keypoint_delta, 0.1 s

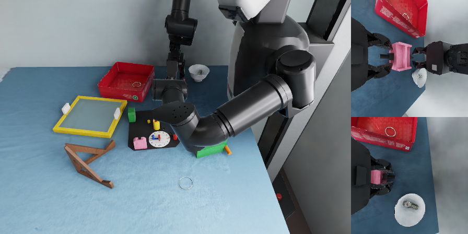R 5 668 1032, 3 95 31, 100 0 -7, 32. L -8 681 912, 6 61 79, 100 0 -8, 48. Camera 724, 0 68 73, 100 0 0

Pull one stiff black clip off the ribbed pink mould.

R500505500504500500495500501 L500500500456500504545500497
